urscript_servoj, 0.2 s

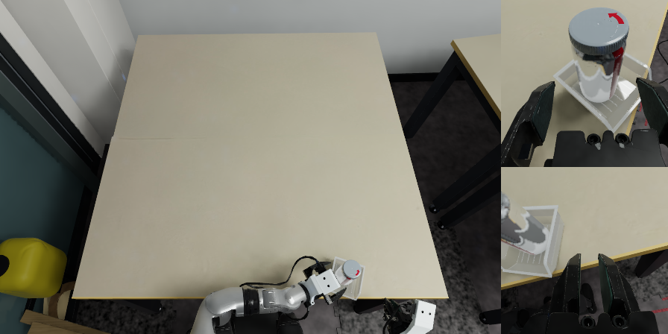R joints 31 -41 -60 -20 61 65 22, 185 -366 89, 83 -2 -56, -21 -93 -29, 15. L joints -70 0 -81 16 -74 14 22, 258 -228 86, 39 -84 -37, -91 -42 -2, 75. Camera 79 6 1070, 49 0 -87, -3 -100 -1
servoj([0.5333, -0.7146, -1.0502, -0.3535, 1.0678, 1.1416, 0.3839]) # right
rq_move(207) # right
servoj([-1.2243, -0.0012, -1.4151, 0.2753, -1.2838, 0.2380, 0.3922]) # left
rq_move(21) # left

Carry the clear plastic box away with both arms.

rq_move(209) # right
servoj([-1.2113, 0.0391, -1.3691, 0.1434, -1.3801, 0.2984, 0.5112]) # left
rq_move(44) # left
